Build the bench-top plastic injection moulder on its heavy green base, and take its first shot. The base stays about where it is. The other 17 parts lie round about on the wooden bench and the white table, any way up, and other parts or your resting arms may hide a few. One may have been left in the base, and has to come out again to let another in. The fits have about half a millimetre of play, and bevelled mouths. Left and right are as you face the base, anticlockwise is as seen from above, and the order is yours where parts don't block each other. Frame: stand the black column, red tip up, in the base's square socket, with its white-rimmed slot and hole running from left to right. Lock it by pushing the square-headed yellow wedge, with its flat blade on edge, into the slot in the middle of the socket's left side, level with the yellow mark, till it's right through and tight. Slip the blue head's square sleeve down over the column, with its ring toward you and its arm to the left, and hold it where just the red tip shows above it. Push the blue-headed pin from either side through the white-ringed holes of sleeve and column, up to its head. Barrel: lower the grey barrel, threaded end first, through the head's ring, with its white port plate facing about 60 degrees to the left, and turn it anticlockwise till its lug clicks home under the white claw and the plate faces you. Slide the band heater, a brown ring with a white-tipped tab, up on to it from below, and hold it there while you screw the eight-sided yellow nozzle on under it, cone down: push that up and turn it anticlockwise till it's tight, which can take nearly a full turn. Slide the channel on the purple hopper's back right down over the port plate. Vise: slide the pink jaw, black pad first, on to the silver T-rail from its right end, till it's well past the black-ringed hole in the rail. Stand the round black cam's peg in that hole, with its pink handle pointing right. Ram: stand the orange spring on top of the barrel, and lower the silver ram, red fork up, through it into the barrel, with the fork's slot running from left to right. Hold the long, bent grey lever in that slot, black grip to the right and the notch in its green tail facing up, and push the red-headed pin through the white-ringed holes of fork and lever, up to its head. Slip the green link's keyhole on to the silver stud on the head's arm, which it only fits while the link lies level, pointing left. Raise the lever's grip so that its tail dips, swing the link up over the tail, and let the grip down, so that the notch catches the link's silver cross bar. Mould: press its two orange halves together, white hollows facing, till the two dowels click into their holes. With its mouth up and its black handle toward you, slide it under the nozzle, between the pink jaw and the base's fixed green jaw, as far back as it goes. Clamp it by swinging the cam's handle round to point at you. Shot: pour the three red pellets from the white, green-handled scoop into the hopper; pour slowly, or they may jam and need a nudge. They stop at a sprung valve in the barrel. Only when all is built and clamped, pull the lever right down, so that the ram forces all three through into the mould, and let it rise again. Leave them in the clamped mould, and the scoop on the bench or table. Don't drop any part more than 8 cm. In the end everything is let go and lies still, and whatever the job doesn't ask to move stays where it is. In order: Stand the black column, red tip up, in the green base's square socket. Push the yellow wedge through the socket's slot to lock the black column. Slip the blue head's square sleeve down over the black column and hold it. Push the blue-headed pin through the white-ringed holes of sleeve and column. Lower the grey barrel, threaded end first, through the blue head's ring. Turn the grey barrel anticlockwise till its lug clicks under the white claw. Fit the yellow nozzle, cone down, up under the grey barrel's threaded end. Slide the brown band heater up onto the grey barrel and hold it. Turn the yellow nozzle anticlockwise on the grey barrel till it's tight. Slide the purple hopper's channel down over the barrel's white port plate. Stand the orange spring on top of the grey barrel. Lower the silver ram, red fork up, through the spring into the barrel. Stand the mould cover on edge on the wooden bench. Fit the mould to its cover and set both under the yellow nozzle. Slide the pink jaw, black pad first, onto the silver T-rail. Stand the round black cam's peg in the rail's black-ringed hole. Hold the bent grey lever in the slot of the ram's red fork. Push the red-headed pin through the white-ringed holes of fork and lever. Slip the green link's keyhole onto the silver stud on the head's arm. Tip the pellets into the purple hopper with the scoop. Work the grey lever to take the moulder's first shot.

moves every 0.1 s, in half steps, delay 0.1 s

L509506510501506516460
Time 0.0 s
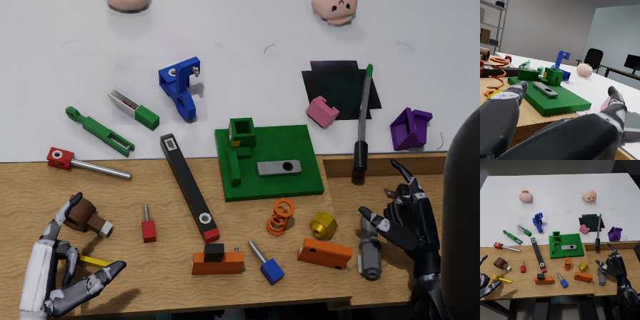C557 R582693361414481548551474582087e604701259 L476672324588487546452463580090e467696224

L521516519502512530460
L527516525504514538482
L527512529504516540500
L527510529504516540500
L525510527504516540500e476498549
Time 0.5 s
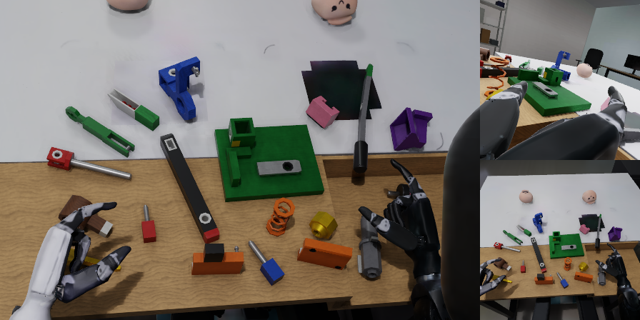C557 R582693361414481548551474582087e604701259 L480676329591510539470452582050e462696230

L527512527506516540500e479498551
L527512529506516540500
L525510529506516540500
L525510527506518540500
L523512527508518538500
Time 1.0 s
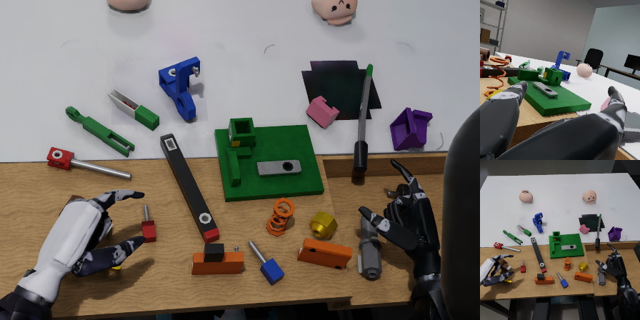C557 R582693361414481548551474582087e604701259 L487680336587539529498444583050e457694241

L521514529508518540500
L521514529506516540500
L523510529508516540500
L523510527508518538500e455466552
L521514527508518538500e451460554
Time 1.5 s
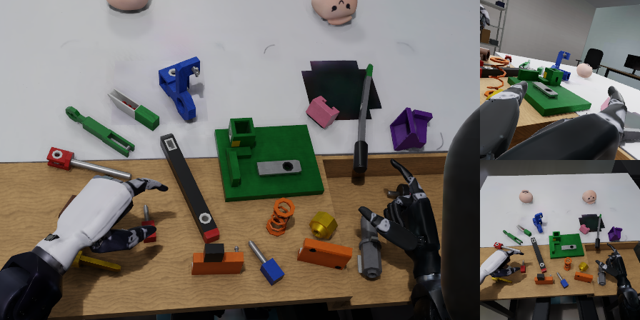C557 R582693361414481548551474582087e604701259 L493685342573565520527445579050e451691252

L513512529510516541500
L510510531510516541500
L517510529510518539500e467458560
L521514527508518538500e465452560
L510510531510516541500
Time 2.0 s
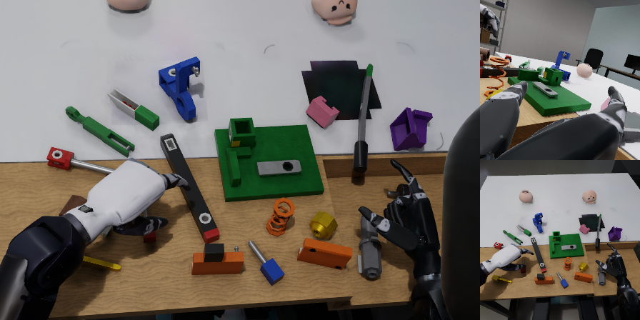C557 R582693361414481548551474582087e604701259 L498689347554583515552453571050e444684263

L508506534512516541500
L512510533510518539500
L519512527508518538500e483450565
L519512529510518537500e483444565
L510506535512518539500
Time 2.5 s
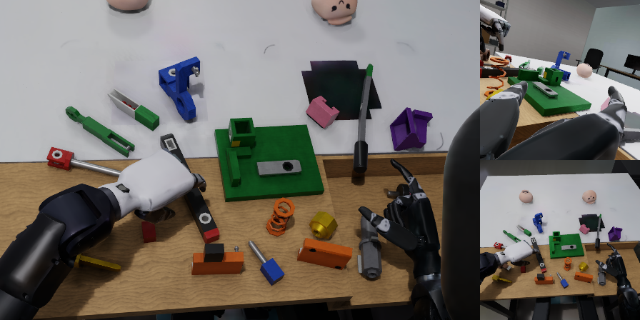C557 R582693361414481548551474582087e604701259 L503696352524596514578473557050e441675278

L500492530511510523500
L507496522507510520500
L511510515505512522500e494458542
L511516513505512524500e494452544
L501496518507506514500
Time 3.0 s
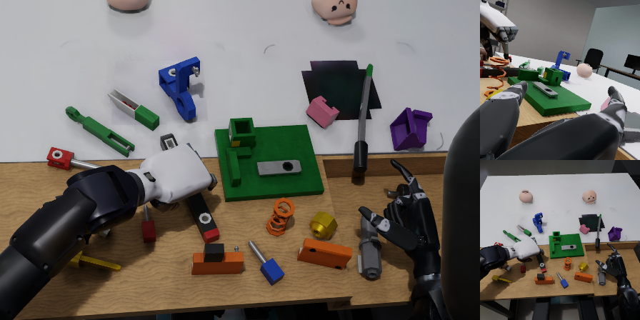C557 R582693361414481548551474582087e604701259 L506700356504598517588488547050e440668288

L497486524507502510500
L499500516505504514500
L505508514505506516500e498460532
L507510510503508516500e498454536
L501498516505506514500
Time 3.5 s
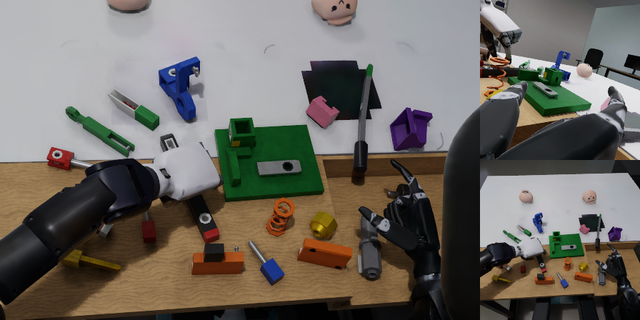C557 R582693361414481548551474582087e604701259 L507701358494598520591497541050e440661294

L497486520508502508500
L496494510e498484508
hold
hold
hold
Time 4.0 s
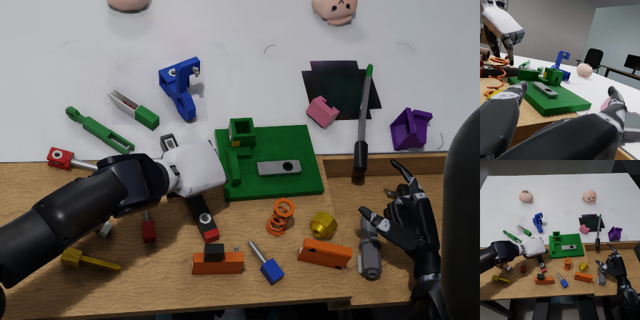C557 R582693361414481548551474582087e604701259 L508700361489597524592501539050e441657298

hold
hold
hold
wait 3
L500516502
L498528506
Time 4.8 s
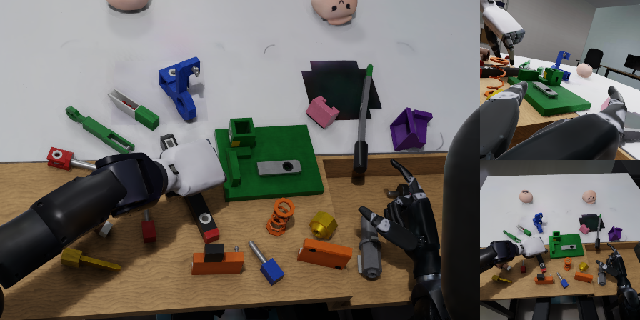C557 R582693361414481548551474582087e604701259 L507700361489596524592500539050e441657298

L498534506498498500500
L500530500e499486510
L506524498e499480514
L500514504
L499502516
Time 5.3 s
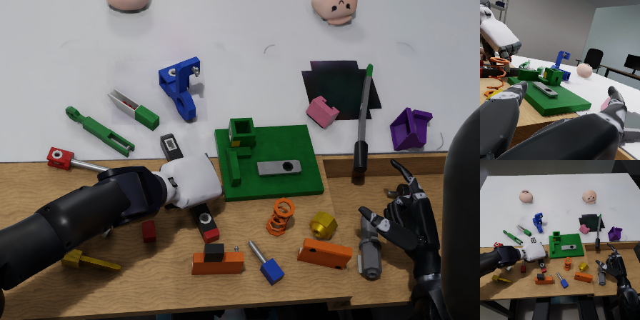C557 R582693361414481548551474582087e604701259 L507708360489597522592502539050e441656299

L500510508
L502514504e501486510
L504514502e501482512
L500504504
L502494508
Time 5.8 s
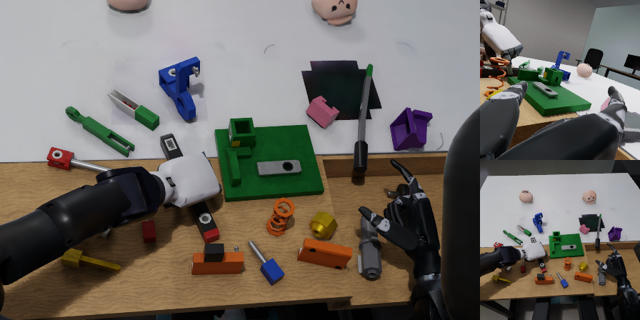C557 R582693361414481548551474582087e604701259 L506710362489597523592501540050e442655300

L504496502
hold
hold
L502500500500502498460
L502500500500502498460
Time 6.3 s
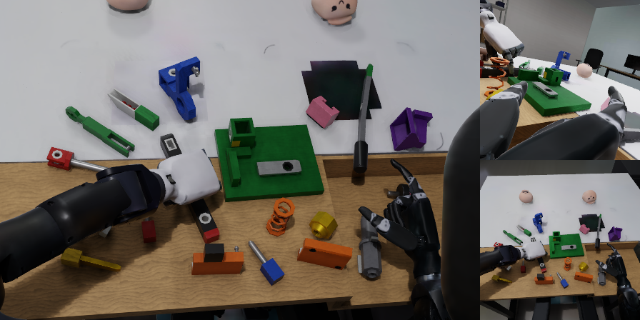C557 R582693361414481548551474582087e604701259 L506710363489597524591501540050e442654301

L500500500500500500477
L500500500500500500483
L500500498500500500483
L500500498500500500483
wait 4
L500472502498500498490
L502444502498498496490
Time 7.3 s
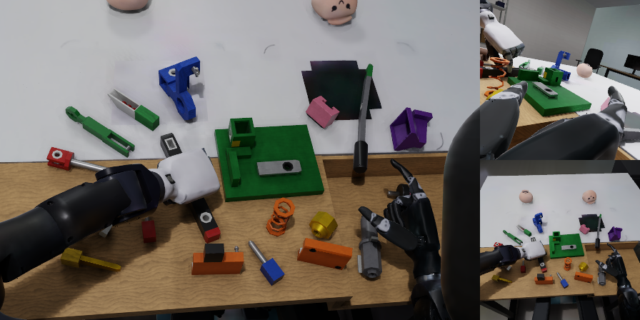C557 R582693361414481548551474582087e604701259 L507709363490597523591500541023e442654301

L505434514493490486490
L509432526491482474490
L508442532487478471490
L505454528485478471490e500482508
L506456530485478471490e502486508
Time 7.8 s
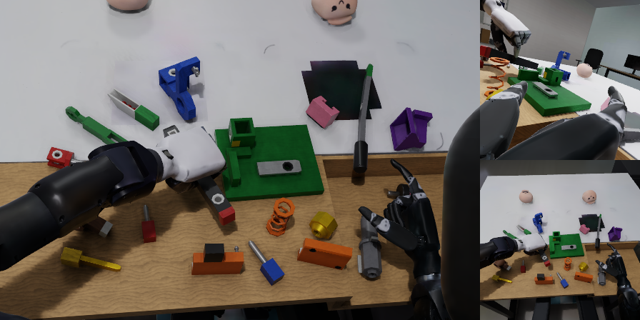C557 R582693361414481548551474582087e604701259 L510698364506599512586489551023e441650301

L508452532490478469490
L510450535490476469490
L513454529486478467490
L515458525486478469490
L515462525486478469490
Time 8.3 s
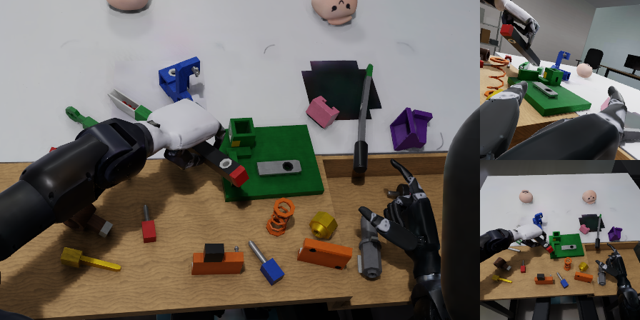C557 R582693361414481548551474582087e604701259 L511688370528596503571478566023e441649302

L517462523484478467490
L517464523484478467490
L517464525484480469490
L519462523484480469490
L519462523484480469490
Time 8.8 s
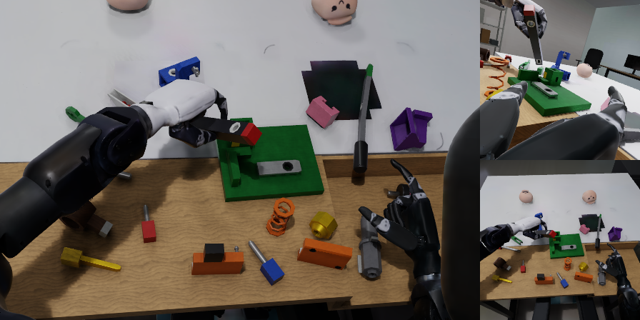C557 R582693361414481548551474582087e604701259 L514678377555584498547471583023e443652303

L519462523484480467490
L521462523484478467490
L521462523486478467490
L523462521486480467490
L525462521484480467490
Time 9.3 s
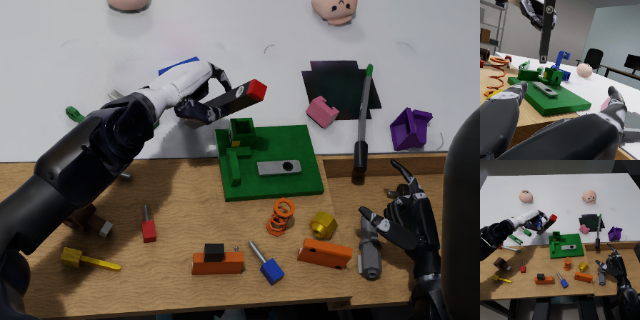C557 R582693361414481548551474582087e604701259 L517670383575566499522476594023e447655305

L525462521484480467490
L527462521486480467490
L529462521486482467490e513482521
L529464519484482467490e501456526
L519458525485480473490
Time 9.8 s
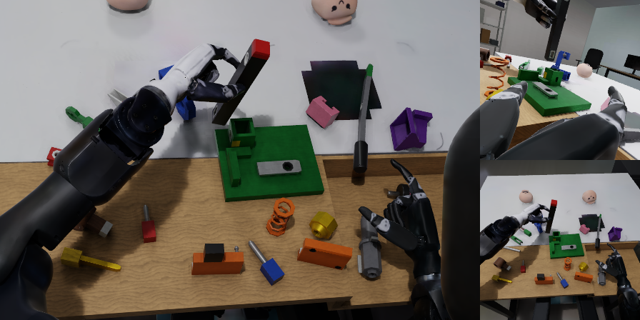C557 R582693361414481548551474582087e604701259 L523663388591542505499489599023e452657307

L510444533489478473490
L507462522497486482490
L507492510500494494490
L506510504500496496490e496482506
L506514502e494476506
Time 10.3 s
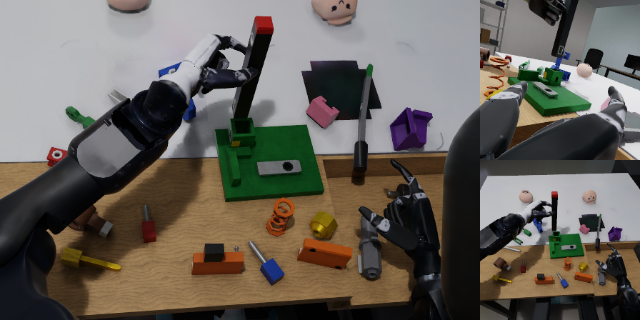C557 R582693361414481548551474582087e604701259 L524657392595529514487497599023e453652311

L500506504500498498490
L496492510502496496490
L496490508
L498490504e496486504
L498490504e496486504
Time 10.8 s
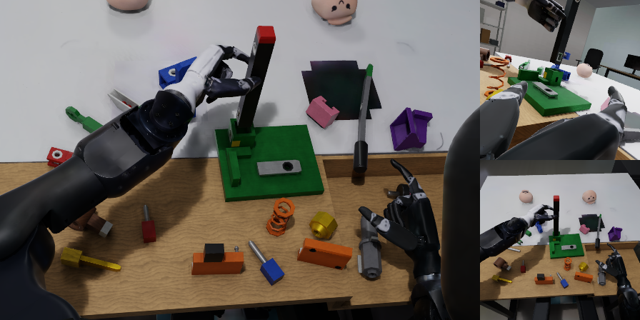C557 R582693361414481548551474582087e604701259 L526662392595528514486500599023e453651312

L496486506
L496484506
L498486504
L498490502
L498494502
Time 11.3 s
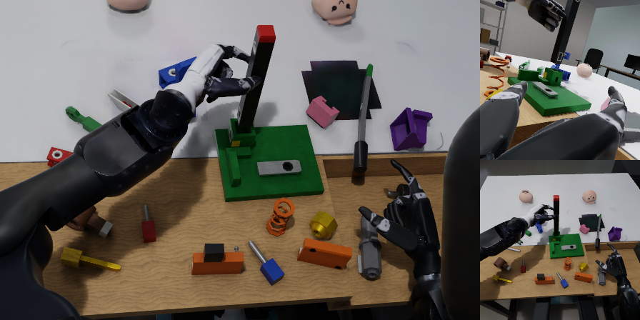C557 R582693361414481548551474582087e604701259 L526662392595527514485500599023e453649312

hold
hold
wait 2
L500518500
L498534500500500498490
L500534498
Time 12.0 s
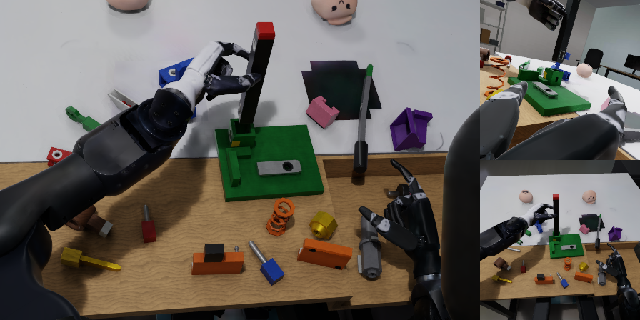C557 R582693361414481548551474582087e604701259 L526661392596525515485498599023e452649312

L502532496e498492502
L506524494e498484506
L504506500
L502502502
L502510502
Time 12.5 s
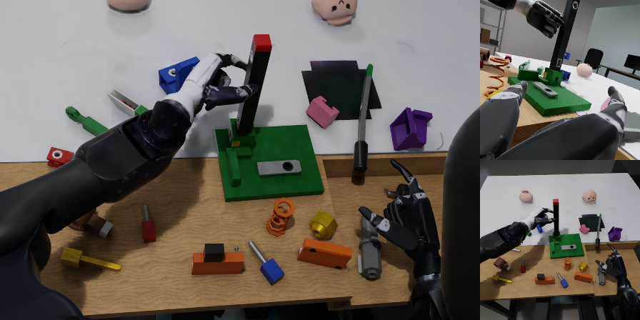C557 R582693361414481548551474582087e604701259 L526666392596525514485499599023e452649312

L502518502
L502516496498494500490e500494502
L501514490498490500490e498492502
L505508488500504502490
L511508489498518502490
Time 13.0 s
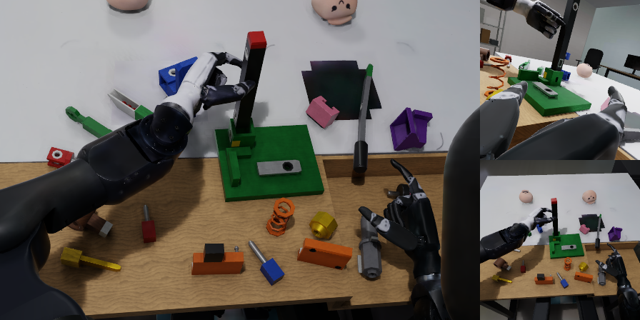C557 R582693361414481548551474582087e604701259 L525667393595523520480498598023e452648312

L504508498498514502490
L500506506500506502490
L502508502500500502490
L502508498500496502490
L502514496
